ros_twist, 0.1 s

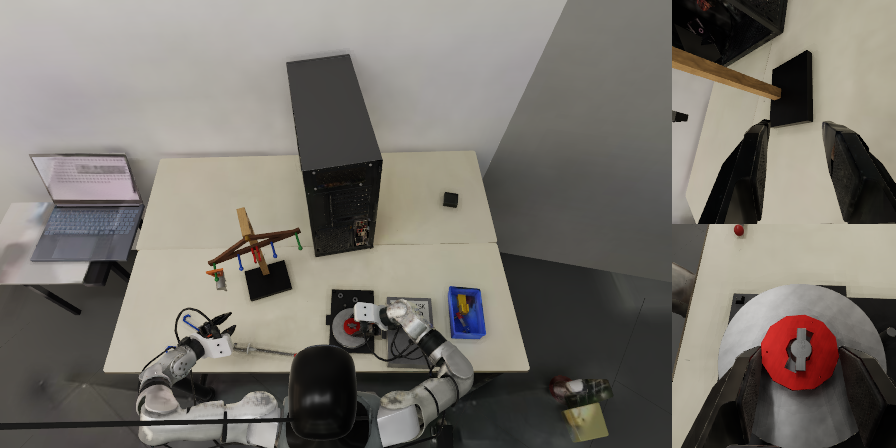R 263 -64 53, 1 75 -66, 100 -1 0, 46. L 249 262 145, 73 -51 -46, -63 -23 -74, 32. Camera -83 -37 1147, 53 2 -85, -1 -100 -3

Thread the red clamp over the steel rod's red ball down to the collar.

right_twist: {linear: {x: 0.005, y: 0.003, z: 0.000}, angular: {x: -0.01, y: 0.00, z: 0.68}}
right_gripper: {position: 0.001}
left_twist: {linear: {x: -0.021, y: -0.014, z: -0.064}, angular: {x: 0.29, y: 0.61, z: -0.23}}
left_gripper: {position: 0.032}
